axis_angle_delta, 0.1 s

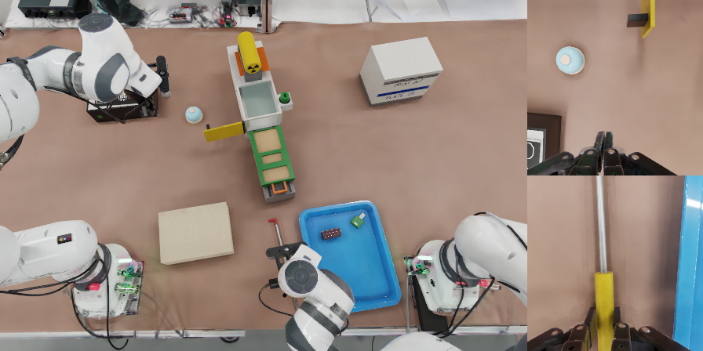R -49 -53 13, 0 0 -100, 21 -98 0, 18. L 444 369 216, 0 0 -100, -98 -22 0, 0. Camera -86 18 1053, 35 1 -94, -1 -100 -1

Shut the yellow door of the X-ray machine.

right position: 0.0 -0.2 0.3; rotation: -0.52 -0.62 -0.59 0.1; gripper: 0.0
left gripper: 0.0
